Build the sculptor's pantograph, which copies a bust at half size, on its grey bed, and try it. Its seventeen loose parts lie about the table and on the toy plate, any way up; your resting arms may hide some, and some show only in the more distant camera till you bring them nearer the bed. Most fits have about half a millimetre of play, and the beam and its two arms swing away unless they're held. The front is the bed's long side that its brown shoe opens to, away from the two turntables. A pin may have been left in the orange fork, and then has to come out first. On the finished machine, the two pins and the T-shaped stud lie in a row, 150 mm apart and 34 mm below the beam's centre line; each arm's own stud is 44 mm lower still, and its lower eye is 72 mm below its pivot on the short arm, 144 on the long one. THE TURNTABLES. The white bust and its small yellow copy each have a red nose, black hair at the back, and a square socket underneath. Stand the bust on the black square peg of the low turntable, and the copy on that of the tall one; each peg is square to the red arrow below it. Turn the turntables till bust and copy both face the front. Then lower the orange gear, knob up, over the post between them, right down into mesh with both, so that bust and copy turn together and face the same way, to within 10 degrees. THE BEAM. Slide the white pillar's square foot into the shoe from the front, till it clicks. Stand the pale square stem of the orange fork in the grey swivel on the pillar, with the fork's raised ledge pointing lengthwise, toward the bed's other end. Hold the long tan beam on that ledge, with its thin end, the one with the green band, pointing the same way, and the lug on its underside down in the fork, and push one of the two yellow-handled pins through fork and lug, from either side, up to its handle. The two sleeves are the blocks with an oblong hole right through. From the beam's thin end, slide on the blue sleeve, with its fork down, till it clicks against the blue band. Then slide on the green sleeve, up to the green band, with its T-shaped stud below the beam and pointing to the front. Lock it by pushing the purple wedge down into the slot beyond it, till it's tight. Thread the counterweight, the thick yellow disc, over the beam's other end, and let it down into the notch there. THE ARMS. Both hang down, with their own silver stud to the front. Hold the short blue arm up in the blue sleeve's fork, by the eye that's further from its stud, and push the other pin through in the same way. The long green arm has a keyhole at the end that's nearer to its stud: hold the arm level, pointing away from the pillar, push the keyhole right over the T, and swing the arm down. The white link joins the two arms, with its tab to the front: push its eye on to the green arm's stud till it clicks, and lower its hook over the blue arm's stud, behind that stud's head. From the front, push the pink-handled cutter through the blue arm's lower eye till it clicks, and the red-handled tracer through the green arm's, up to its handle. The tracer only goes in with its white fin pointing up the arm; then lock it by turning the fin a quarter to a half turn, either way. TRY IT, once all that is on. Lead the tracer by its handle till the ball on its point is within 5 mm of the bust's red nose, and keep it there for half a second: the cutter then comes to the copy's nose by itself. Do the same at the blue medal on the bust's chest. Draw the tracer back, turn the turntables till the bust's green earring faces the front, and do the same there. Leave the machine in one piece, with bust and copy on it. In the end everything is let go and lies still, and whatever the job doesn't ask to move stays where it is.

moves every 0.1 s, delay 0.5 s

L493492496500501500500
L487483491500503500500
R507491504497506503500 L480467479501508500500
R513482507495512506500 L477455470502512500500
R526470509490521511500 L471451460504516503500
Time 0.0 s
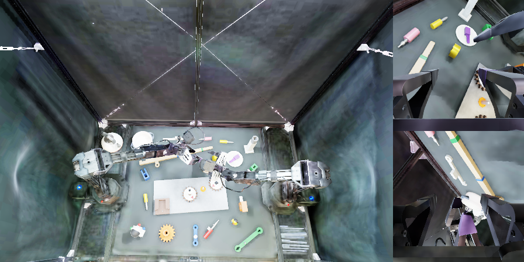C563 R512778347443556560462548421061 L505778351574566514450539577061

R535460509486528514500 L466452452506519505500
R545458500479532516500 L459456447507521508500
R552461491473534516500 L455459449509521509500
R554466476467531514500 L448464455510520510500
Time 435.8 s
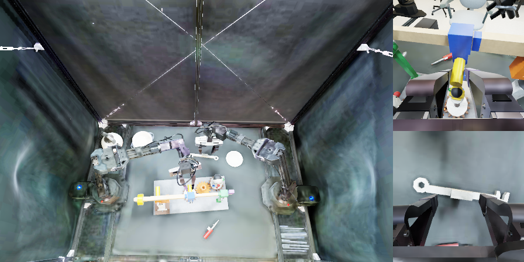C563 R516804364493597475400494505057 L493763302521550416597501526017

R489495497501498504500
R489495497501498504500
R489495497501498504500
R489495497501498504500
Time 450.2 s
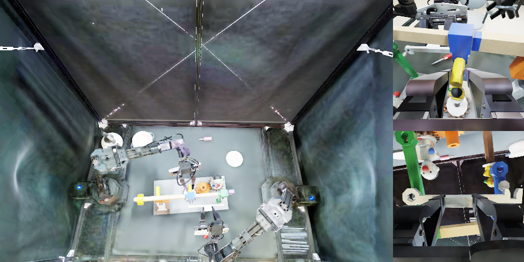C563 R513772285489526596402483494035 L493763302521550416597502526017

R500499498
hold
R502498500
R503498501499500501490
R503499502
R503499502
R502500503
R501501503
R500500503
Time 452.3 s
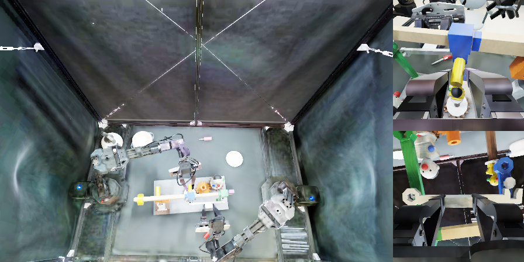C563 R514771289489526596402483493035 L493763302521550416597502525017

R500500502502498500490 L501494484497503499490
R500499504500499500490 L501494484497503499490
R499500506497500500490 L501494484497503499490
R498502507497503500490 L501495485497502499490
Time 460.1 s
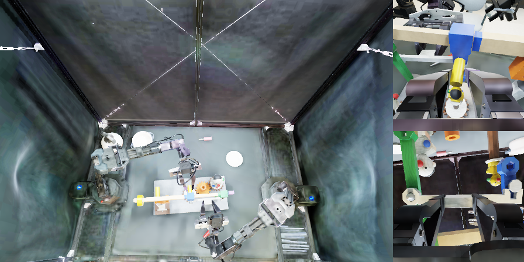C563 R513771293487523596402485490035 L493762301521548415597502525017

R497497506 L500496489
R498497507 L500496489
R498496507 L500496489
R498497506 L500497489
R498498506 L500496489
R499498506 L500496489
R499498506 L500496489
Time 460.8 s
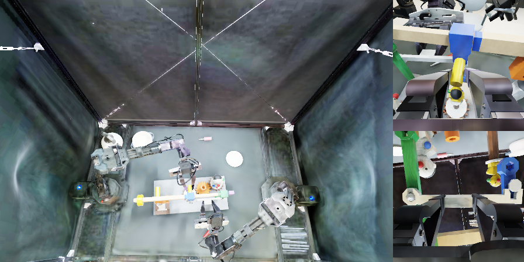C563 R513771293487525596402485491035 L493762301521548415597502525017

R498497506 L500496489
R498498506 L500496489
R498498506 L500496489
R498497506 L500496489
R498497506 L500496489
R498497506 L500496489
R499497507 L500496489
R499498507 L500496489
R499498503 L500497492
R500499501 L500499493
R500499499 L500500496
R500500499501500499490 L500502499
R500502499501500498490 L500502498
R500503499501500497490 L499502498
R500504499501500496490 L499501498
R500505499501500495490 L500502498
R500506499501500494490 L500501498
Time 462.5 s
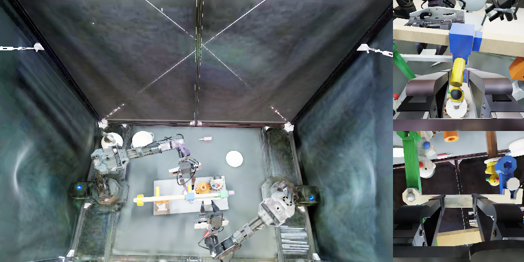C563 R513770292487526596402484491035 L493762301521548415597502525017

R500507499502500494490 L500502499
R500507499502500494490 L499503498
R500506500502500495490 L499502498
R500507499501500495490 L499502498
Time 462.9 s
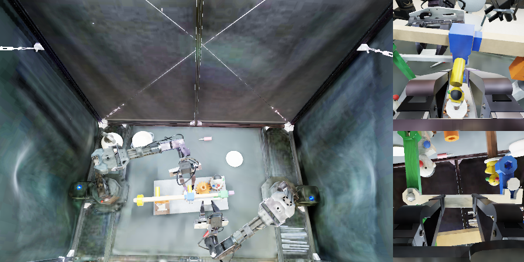C563 R513770292488527596401486491035 L493762301521547414597502524017

R501507500501500494490 L499502498
R501507498501500494490 L499503498
R500507499501500494490 L500503498
R500507499502500495490 L499502498
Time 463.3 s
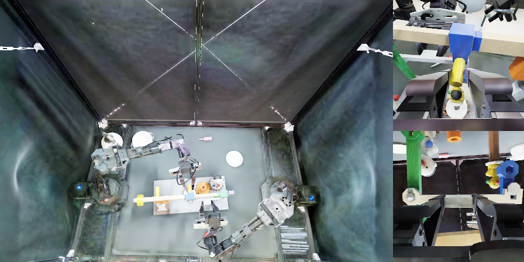C563 R513771292489526596401491491035 L493762301521547414597502524017

R500506499502500497490 L499503497
R501505499 L500502498
R500505499 L499502498
R500504499 L499502497
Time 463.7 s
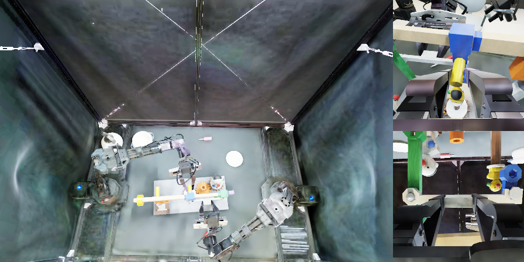C563 R513772292490527596401495491035 L493762301521547414597502524017

R501505499 L499502498
R501505499 L500502498
R500504499 L499502498
R501505499 L499502498
R500504499 L499502498
R500504499 L499502498
R500505499 L500502498
R501505499 L500503498
R501505499 L499502498
R501505499 L499501498
R500505499 L499501498
R500505499 L500502498
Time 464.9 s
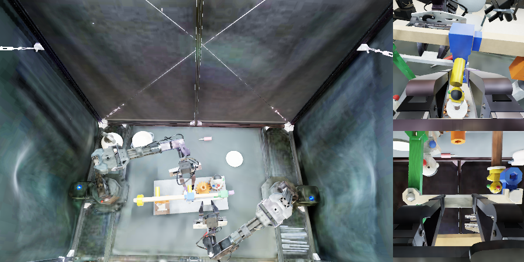C563 R512772292491527596400497491035 L493762301521547414597501524017

R501505499 L500502498
R500505499
R501504499 L499501498
R501504499 L500501498
R501504499 L500502499
R501504499 L499501498
R501504499 L499501498
R500503499 L500501498
R500504499 L499501498
R500503499 L499501498
R500502498 L499501498
R501503499
R501501495499499500490 L499501502
R501499491 L499501506
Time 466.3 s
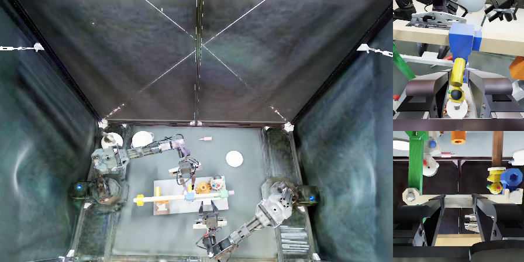C563 R512772292491526596400497492035 L493762301521547414597501524017

R502500492499499501522 L499501506
R501500492499499501522 L500501506
R501500493499499501518 L500501505
R501500492 L500500505
R501500492 L500499505
R500500493 L500500505
R500500492 L500500505
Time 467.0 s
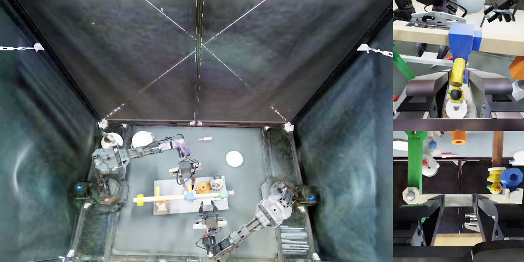C563 R513772292492526596400497492053 L493763301520546414597502524017

R501497484 L500499505
R502496475 L500499506
R509497469499497499500 L500501506
R517500464498495498500 L500499505
R534502460494494496500 L500500505
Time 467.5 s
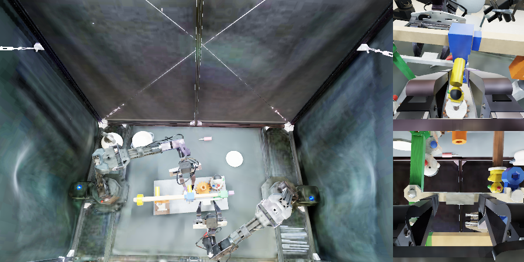C563 R513772292492526596400497493056 L493763301520546414597502524017

R549502459491493495500 L500499506
R564495465482490491500 L500500505
R573491470475487486500 L500500505
R576488484467484482500 L500500506
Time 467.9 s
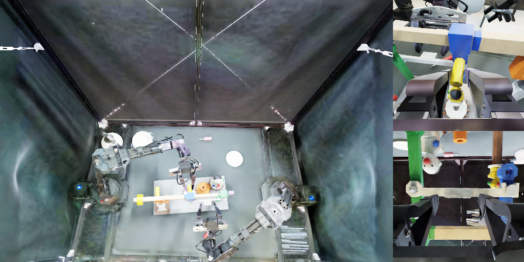C563 R515771287493527596400498493056 L493763301520546414597502524017

R577489494462482480500 L500499506
R571492507456483483484 L500500505
R567495515453484486484 L500499505
R557498529453496495491 L500500505
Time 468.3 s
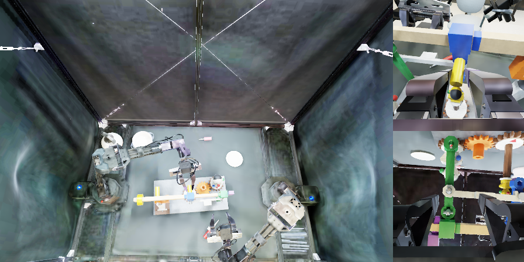C563 R530771277489540591401505486056 L493763301520546414597502524017

R548501542454509502500 L500499505
R533504547463525507500 L500500504
R521507548471536509500 L500500504
R510507545478542509500 L500499503
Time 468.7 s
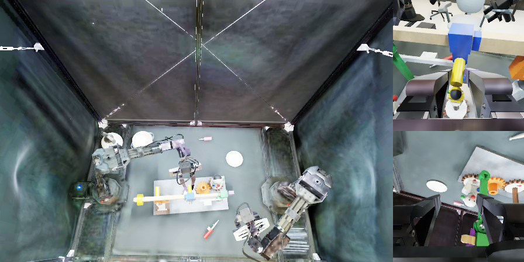C563 R558767279487584552410513458041 L493763301520546414597502523017

R502507544483544508500 L500499504
R490506547485545507500 L500499503
R482506551484545507500 L500500503
R472508558484541507500 L500499503
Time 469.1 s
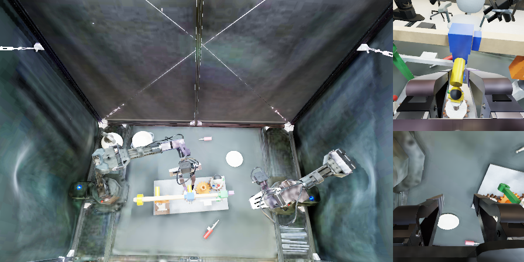C563 R572766297486598511402489482041 L493763301520546414597502523017

R465508563484537509500 L500499502
R459511564485530511500 L500499502
R458513565486526512500 L500499502
R455517564487523513500
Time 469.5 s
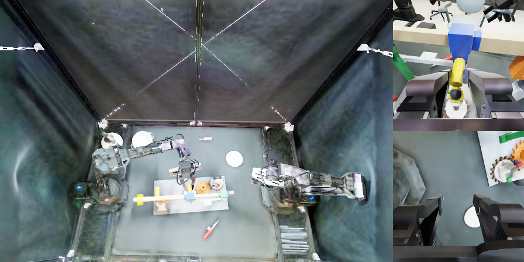C563 R572767316479598503411480542041 L493763301520546414597502523017

R455520564487521513500 L500499501
R453524562488519514500
R453527560489519515500
R450531556490519515500
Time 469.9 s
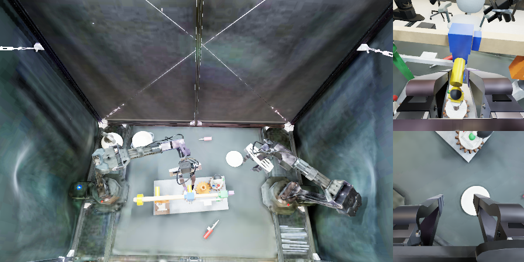C563 R562771339469595497439482578041 L493763301520546414597502523017

R449534554490518514500
R451537549491517512500
R454539544491515510500
R460537535493512507500
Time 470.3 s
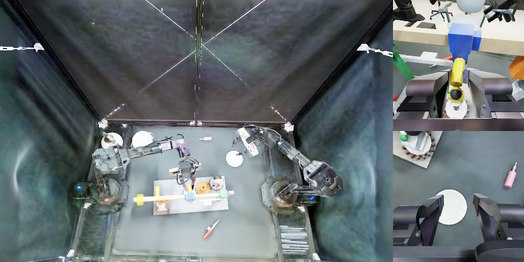C563 R551778359455589494461487591041 L493763301520546414597502524017

R466533527494509505500
R472526516496506504500
R477520509497503503500
R482510502
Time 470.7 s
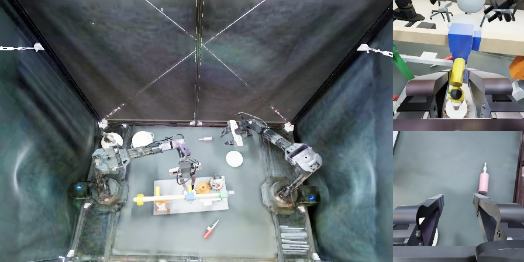C563 R536791378442581495483493598041 L493763301520546414597502524017

R486504498
R487500495
R488500495
R488499494
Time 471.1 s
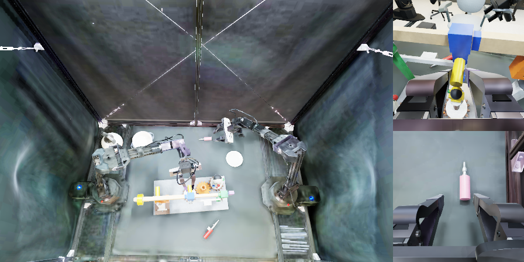C563 R528803389438578497495500600041 L493763301520547414597502524017

R488499494
R488498495
R488499494
R488499494
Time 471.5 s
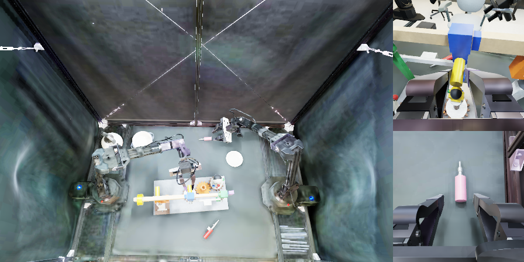C563 R527804390437578497496501600041 L493763301520547414597502524017

R489500494
R488498495
R488499494
R488499494
R488499494
R489499494
R488499494
R488499494
R488498494
R488499494
R488499494
R491500495
R493499496
R493499497
R493500496
R493500496
R492506499
R490511501
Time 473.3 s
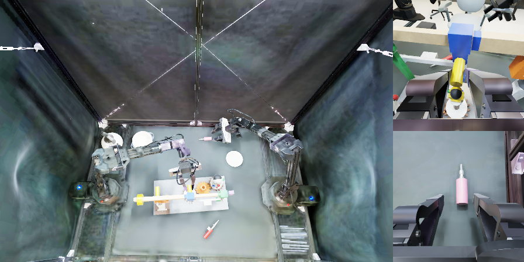C563 R526804389437578497495501600041 L493763301520547414597502524017

R488515501
R486515499
R487509498
R487507496
R486508496
R486508497
R488505496
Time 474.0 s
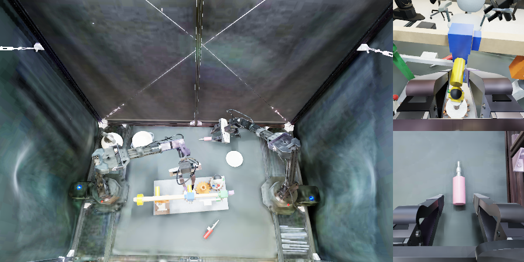C563 R525809390437578496495501600041 L493763301520547414597502524017

R489504496
R488504496
R487505496
R488505496
